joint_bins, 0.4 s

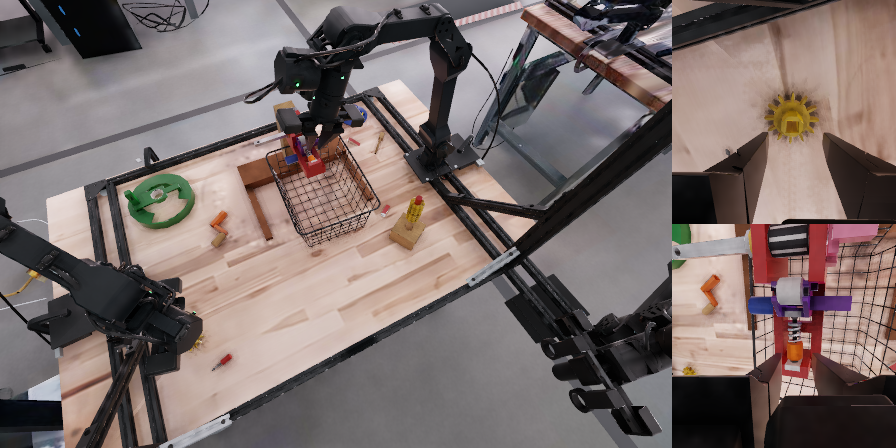R joints -3 99 106 -80 2 89, 23 -89 246, 3 27 -96, -3 -96 -27, 20. L joints -52 81 48 -57 1 143, -173 331 68, 0 4 -100, 97 -26 -1, 39. Camera -445 102 774, 44 -23 -87, -46 -89 1

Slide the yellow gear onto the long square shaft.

128 128 128 128 128 128 62 124 127 123 135 124 130 121
